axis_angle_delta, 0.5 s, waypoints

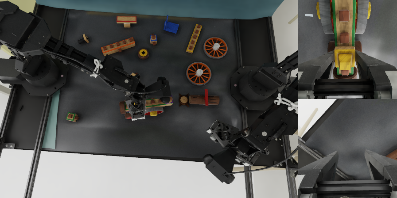R -261 -266 161, 0 0 -100, 64 77 0, 43. L -128 36 102, 0 -4 -100, -98 -21 1, 30. Camera -307 -14 811, 27 1 -96, 7 -100 1

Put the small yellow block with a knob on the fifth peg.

right position: 0.0 0.0 0.0; rotation: -0.16 -0.21 0.96 0.1
left position: -0.2 0.5 0.6; rotation: 0.99 -0.14 -0.05 1.5; gripper: 0.0
